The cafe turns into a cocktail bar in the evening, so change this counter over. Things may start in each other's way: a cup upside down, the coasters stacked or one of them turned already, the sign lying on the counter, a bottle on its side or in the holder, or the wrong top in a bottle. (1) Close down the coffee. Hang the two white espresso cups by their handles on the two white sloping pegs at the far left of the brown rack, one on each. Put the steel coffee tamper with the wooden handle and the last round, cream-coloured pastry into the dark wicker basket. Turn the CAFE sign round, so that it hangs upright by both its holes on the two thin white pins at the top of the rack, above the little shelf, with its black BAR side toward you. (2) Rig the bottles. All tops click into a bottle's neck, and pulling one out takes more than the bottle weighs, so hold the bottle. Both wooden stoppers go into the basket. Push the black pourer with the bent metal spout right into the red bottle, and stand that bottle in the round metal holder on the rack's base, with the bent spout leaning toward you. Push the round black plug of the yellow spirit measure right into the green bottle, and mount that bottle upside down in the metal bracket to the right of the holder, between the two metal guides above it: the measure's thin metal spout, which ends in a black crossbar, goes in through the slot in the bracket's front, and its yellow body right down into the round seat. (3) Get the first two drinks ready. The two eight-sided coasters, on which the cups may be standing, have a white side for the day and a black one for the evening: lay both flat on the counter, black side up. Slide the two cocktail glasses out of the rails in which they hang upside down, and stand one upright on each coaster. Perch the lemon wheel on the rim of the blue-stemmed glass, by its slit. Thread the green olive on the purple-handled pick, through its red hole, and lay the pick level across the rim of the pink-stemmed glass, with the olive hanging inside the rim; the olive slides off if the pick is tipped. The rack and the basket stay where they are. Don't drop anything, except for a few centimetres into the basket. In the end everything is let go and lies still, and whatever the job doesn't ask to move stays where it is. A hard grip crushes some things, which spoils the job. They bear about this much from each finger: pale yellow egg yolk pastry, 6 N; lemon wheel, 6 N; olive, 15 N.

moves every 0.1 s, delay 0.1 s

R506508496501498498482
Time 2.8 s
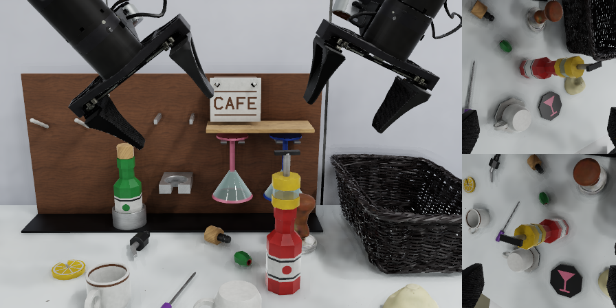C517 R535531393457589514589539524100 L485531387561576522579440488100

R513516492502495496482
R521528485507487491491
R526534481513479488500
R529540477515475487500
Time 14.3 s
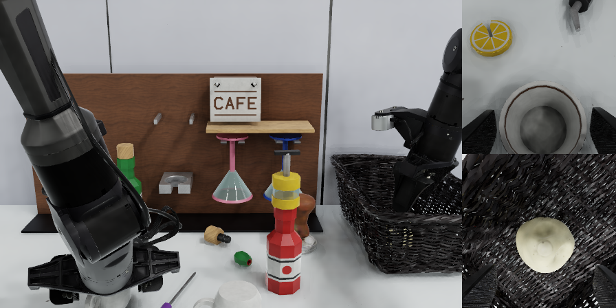C517 R569571419481596518569500573078 L462585383483571568597501524073

hold
hold
hold
hold
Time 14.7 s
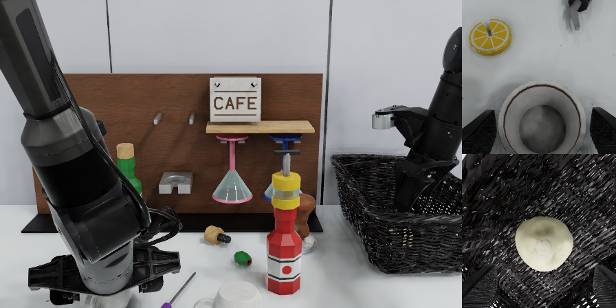C517 R570571419481597518568500573078 L462585383483571568597501524073

L500500500501500500470
L500500500501500500470
L499500500501499500484
L498500500500499500490
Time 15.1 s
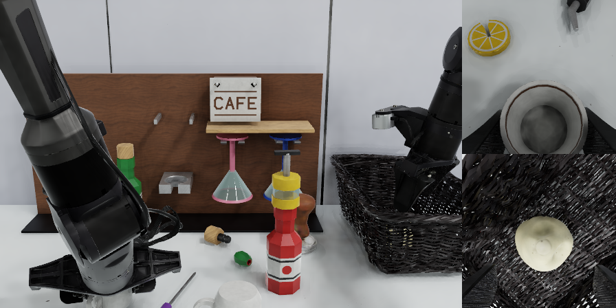C517 R570571419481597518569500573078 L462585384483571568597500524054

L498500500500499500490
L498500500500499500490
R496489502501503500490 L499490500
R492477504502506499490 L499480500
R487467505504510499495 L509474507501506500490
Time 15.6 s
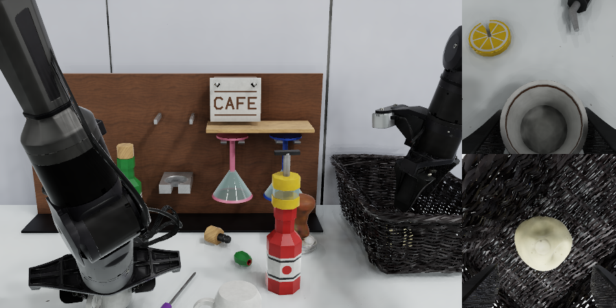C517 R570570419482597518570500571072 L462584383483571568597500524054

R483460505505512498500 L520473515501512499490
R478464504506515498500 L538475527502524499490
R476470504506516498500 L549477535503532500490
R470479503506518499500 L554477537505539504490
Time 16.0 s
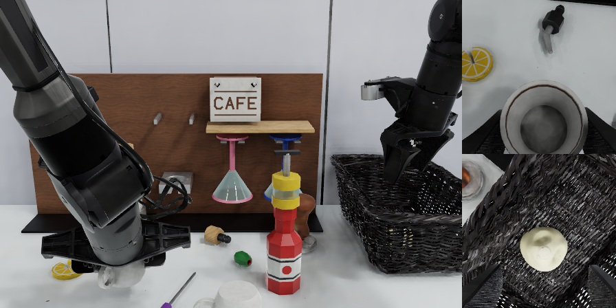C517 R565559421488596524580495560069 L468578389493570571599499511054

R465485504507519500500 L555477535505543507490
R453491503510523503500 L547480531505545513490
R443494502513526505500 L540483527505546517490
R439500496513526508500 L525486524505545523490
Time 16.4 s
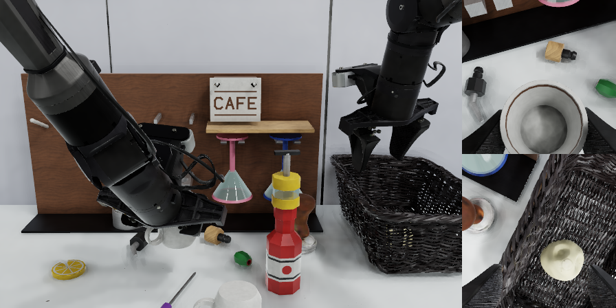C517 R553555421496595532591490539069 L485571401521567571594507465054

R440503492513524510500 L513489522505544528490
R452507491511520510500 L495493521505541533490
R462509492509516509500 L482496521505538536490
R470514494507511507500 L466498521503532538490
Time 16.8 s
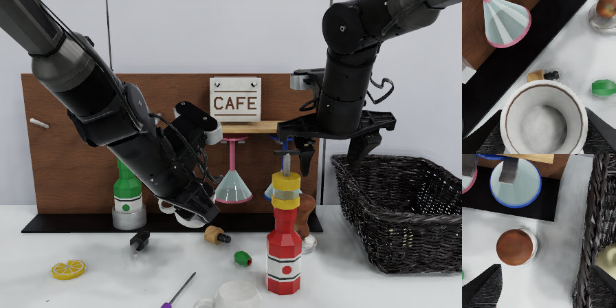C517 R535557418500590544599495512069 L488568410533572560561532428054

R475518496506509506500 L455498522503528539490
R483519501504505504500 L445496522502522539490
R490521505502502502500 L439493522501519539490
R494516504 L435489521500514538490
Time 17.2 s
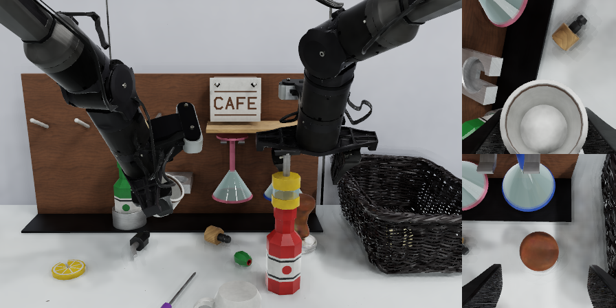C517 R529562417500587549600500500069 L473567418519582554518551416054

R496510502 L432486520500511537490
R496504501 L431482519500508535490
R497503501 L430478517500506534490
R497503501 L437477514499503530490
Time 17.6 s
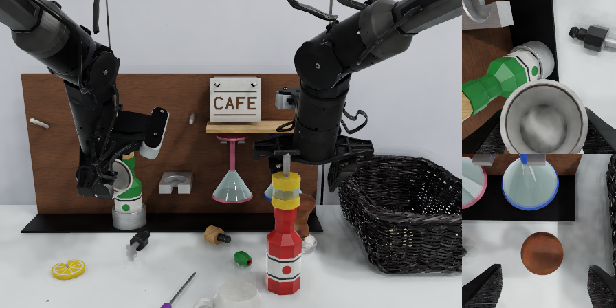C517 R529564417500587549600499500069 L451563425492584553486552416054

R496503501 L444477511499501527490
R497503500 L452478508499500523490
R498503499 L457478506499500520490
R499502499 L460478505499499519490
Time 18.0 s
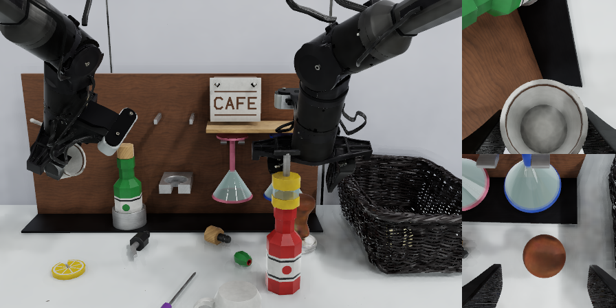C517 R528564418500587550600500501069 L433557429470579553471545416054

L462478505499499518490
L470483506499498514490
L478488507499498510490
L487494509499499506490
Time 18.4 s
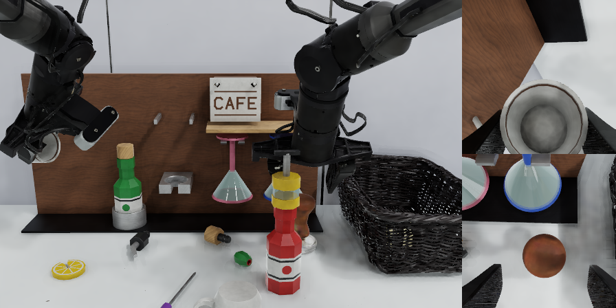C517 R528565418500587550600500501069 L423552431458574553464540416054

L493498511499500504490
L496498507
L497497503
L497496500
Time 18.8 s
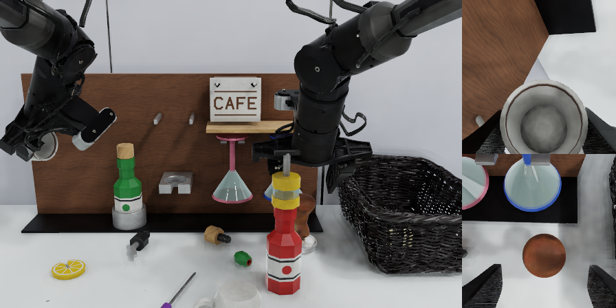C517 R528565418500587550600500501069 L422552435455573552463538415054

L497496499
L498496499
L498495499
L499496499
L499496500
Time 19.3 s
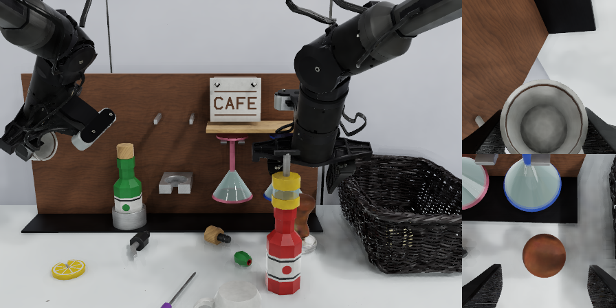C517 R528565418500587550600500501069 L421552435455572552462538415054

L499497500
L500498500
hold
hold
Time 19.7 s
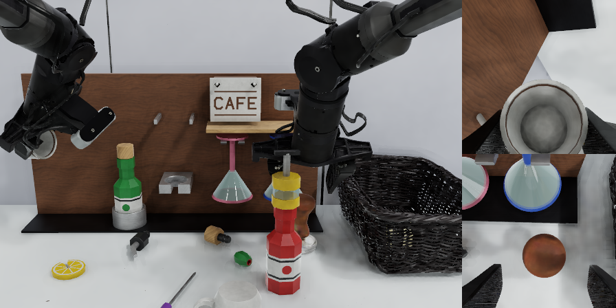C517 R528565418500587550600500501069 L421552435455572552462537415054

L497500499
L495502499
L496502499
L497502499
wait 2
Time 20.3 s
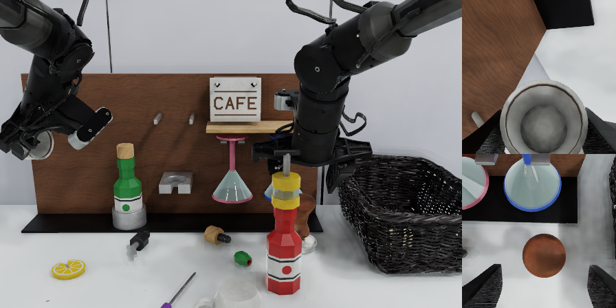C517 R528565418500587550600500501069 L420552435454572552463537415054

hold
L500502503500499500490
L500504508500498501490
L500505513
L500508515
L499510515
L500512515
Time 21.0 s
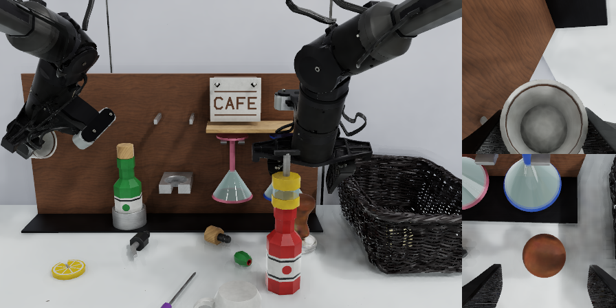C517 R528565418500587550600500501069 L420553439453571552463538415054

L501510510
L500507504
L500506500
L500507499
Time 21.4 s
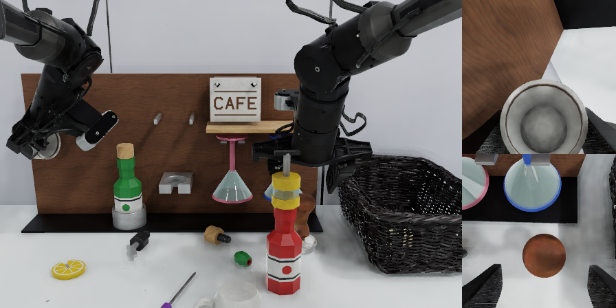C517 R528565418500587550600500501069 L420554442453571553463538415054

L500507499
L500507499
L500506500
L500506500
L500505500
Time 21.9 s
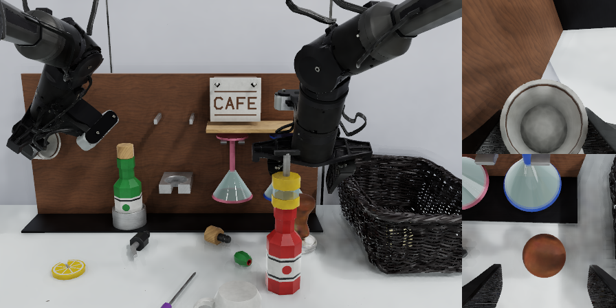C517 R528565418500587550600500501069 L420554442453571552463538415054

L500505500
L500505500
R500507503 L500502499
R499514507 L501499498500500500490
R499519510 L501499498500500500514
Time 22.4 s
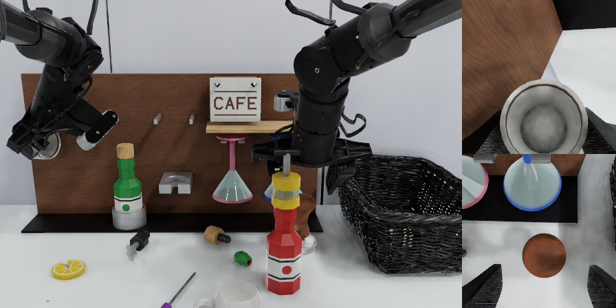C517 R528566418500587549600499502069 L420554442453571552464538415054

R499519513501500501500 L501499499500500500514
R499514514 L501499498500500500509
R500509515
R501502512
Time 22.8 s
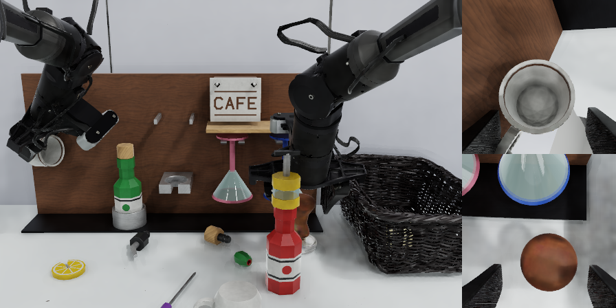C517 R527574419500588548600499502069 L420554442453571552464538415066

R501497510
R501494508 L506492493
R500494507 L511485488
R501494506 L514476483
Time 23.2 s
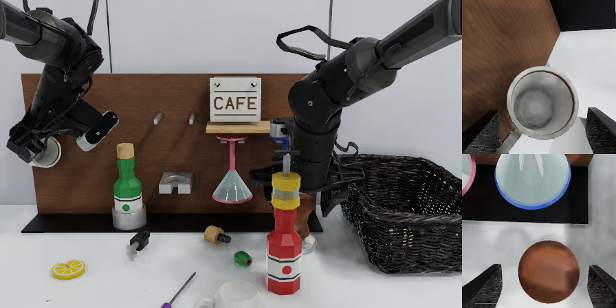C517 R527576421500588548600499502069 L420554441453572551464537414066

R501495506 L518466481
R501496505 L520466483
R500497503 L517469486503500499500
R500498502 L509478492503500499500
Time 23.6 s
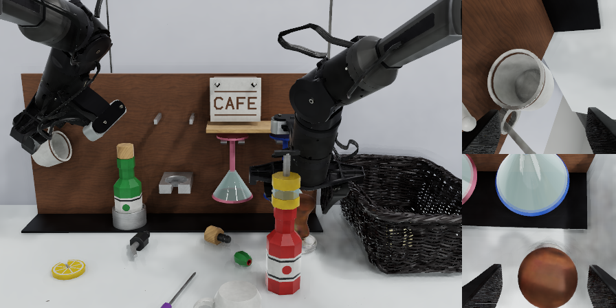C517 R527575422499587549600500502069 L425548436453572550463536414066

L505484496
L503488498
L502488499
L502488499
